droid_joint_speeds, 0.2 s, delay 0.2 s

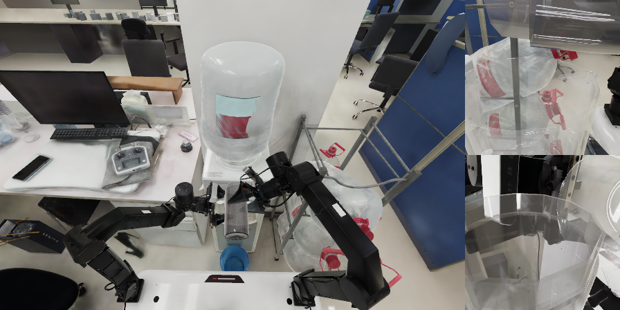R joints 26 76 83 -72 -53 28, 183 -66 299, -14 83 -54, 7 -54 -84, 69. L joints -39 93 40 48 51 6, 237 -55 196, 0 -100 -7, -100 0 2, 74. Camera -105 -57 834, 69 1 -73, 2 -100 0

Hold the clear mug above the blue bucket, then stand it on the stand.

[-0.02, 0.09, 0.09, -0.15, -0.06, -0.03, 0.68, 0.00, 0.00, 0.00, 0.00, 0.00, 0.00, 0.63]
